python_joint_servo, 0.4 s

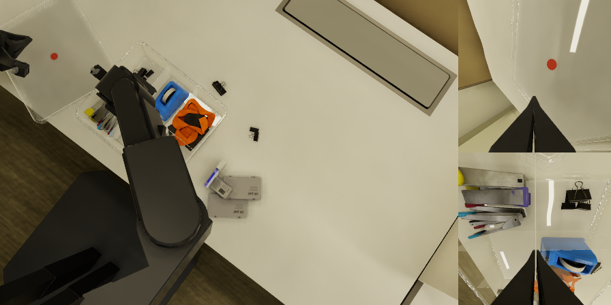R joints -68 0 98 -55 -65 27 68, 467 63 57, 1 0 -100, 100 -3 1, 2. L joints 7 -53 -21 92 -26 -35 -17, 431 412 53, 70 1 -71, -71 0 -70, 0. Camera 432 -232 832, 10 7 -99, 60 -80 0
right.servo_j([-1.184, 0.005, 1.712, -0.961, -1.127, 0.470, 1.192])
right.gripper.move(0.002)
left.servo_j([0.116, -0.925, -0.369, 1.603, -0.448, -0.604, -0.299])
left.gripper.move(0.000)

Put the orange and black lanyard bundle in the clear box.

right.servo_j([-1.184, 0.002, 1.712, -0.961, -1.127, 0.472, 1.192])
right.gripper.move(0.000)
